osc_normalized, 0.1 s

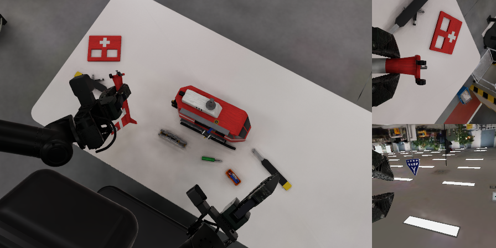R 373 -268 276, 87 -31 39, -38 8 92, 21. L 422 259 112, 71 22 -67, 55 -77 33, 24. Camera 168 -121 1179, 23 13 -97, 49 -87 0

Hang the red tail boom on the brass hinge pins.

[0.000, 0.000, 0.000, 0.000, 0.000, 0.000, 0.54, -0.017, 0.002, 0.017, 0.075, -0.004, -0.080, 1.00]
